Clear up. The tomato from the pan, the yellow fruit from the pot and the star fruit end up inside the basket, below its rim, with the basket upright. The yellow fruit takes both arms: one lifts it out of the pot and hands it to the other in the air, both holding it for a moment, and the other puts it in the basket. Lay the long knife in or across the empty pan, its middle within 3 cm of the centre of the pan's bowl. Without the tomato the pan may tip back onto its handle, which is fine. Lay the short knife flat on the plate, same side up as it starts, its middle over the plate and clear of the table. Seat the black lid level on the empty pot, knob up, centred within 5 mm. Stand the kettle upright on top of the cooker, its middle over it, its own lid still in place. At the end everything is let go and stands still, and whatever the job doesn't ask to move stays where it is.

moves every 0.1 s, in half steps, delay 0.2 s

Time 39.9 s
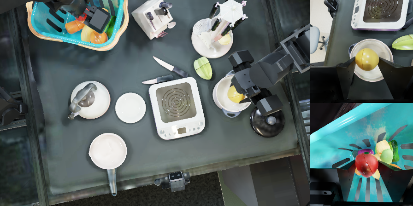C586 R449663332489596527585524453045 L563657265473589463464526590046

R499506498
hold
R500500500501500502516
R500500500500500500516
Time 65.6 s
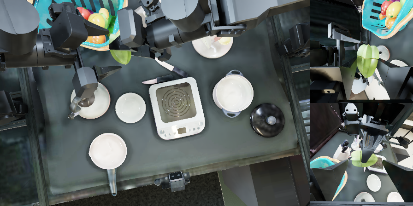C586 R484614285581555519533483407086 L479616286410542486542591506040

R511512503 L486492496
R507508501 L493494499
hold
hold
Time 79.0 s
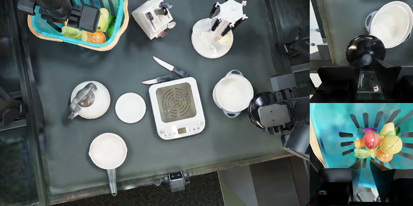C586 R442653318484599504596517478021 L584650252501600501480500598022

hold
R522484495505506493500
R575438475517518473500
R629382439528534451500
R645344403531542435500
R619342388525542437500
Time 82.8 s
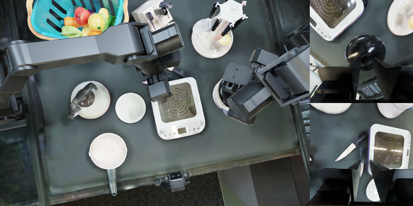C586 R510666277533593485524476406021 L562650267501600500541500591022

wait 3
R500506504
R498512505
R498514505
R498514505
R502518504
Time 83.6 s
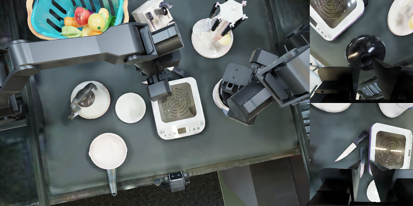C586 R509667278533593485525476406021 L562650267501600500541500591022

R503524501
R504526498
R502526499
R504520498
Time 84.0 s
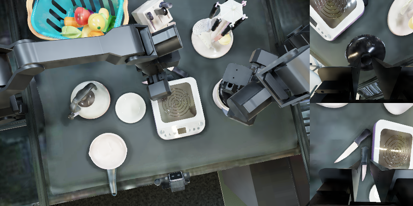C586 R510671278533593485525476406021 L562650266501600500541500591022

R502514499
R502510499
R499512498
R500508500
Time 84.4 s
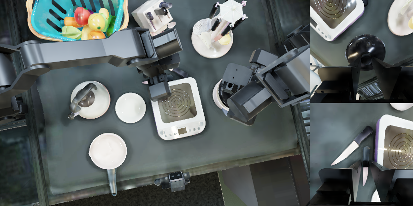C586 R510675278533593485524476406021 L562650266501600499541500591022

hold
R497502504505500502500 L500508500
R494504506508498502500 L499514498503500501490
R495504507514498504500 L501518497505500502490
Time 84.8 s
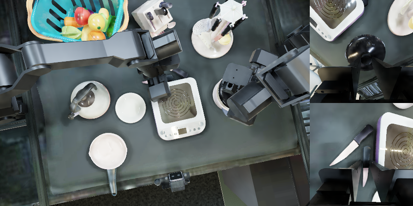C586 R510676278533593485524476406021 L562650266501600499541500591022

R492506511519498506500 L501516497
R492504511521500505500 L503518501
R491506512519498506500 L503518501
R493508508512498505500 L500514500
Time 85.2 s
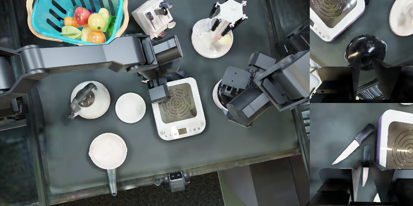C586 R509676279531595494524486404020 L562653266500600502541498591022

R497508504 L500510500
R497504504501500502480 L501508502
R496504502501500502480 L501508502
R498504501500500500487 L500504500
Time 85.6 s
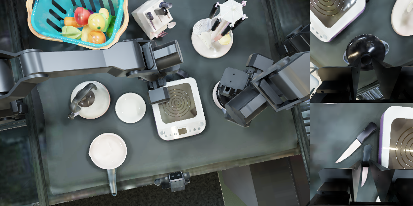C586 R509677280530595501525493403017 L562655266500600502541499591022

R496506500500500500487 L502504504
R498504501500500500487 L502504504502500499518
R498504501 L501504502502500499518
R497504499 L501504502502500499517
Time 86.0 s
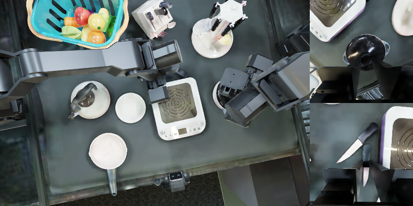C586 R508677281531595502525494403014 L562656266500600501541499591022

R498504501
R498504501
R498504501
R498504501
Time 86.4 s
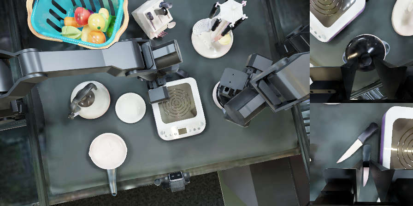C586 R508677281531595502525494403014 L562656266500600502541498591039

R498506501
R498504501
R498504501
R491500496 L500488500
R486496492 L500478500
R486486492499510503490 L500474500
R493474495501520502490 L500474500
R495468498502524499490 L499474498500500500526
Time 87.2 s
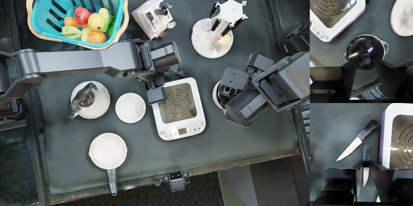C586 R507677280529596501524494403014 L562654266501600502541498591039

R497466499501526497490 L499474498500500500526
R495468498502526499490 L500474500500500500514
R497466499502526499490 L500474500
R496468500502526499490 L500474500
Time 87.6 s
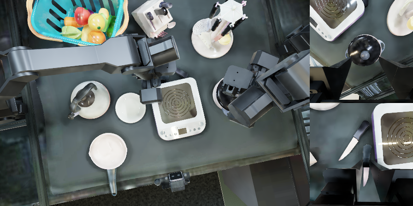C586 R505672279528596496508494401014 L562649266501600502541498591067

R495466498499526498490 L499474498
R497478499499514498490 L500484500
R500490500 L500494500
hold
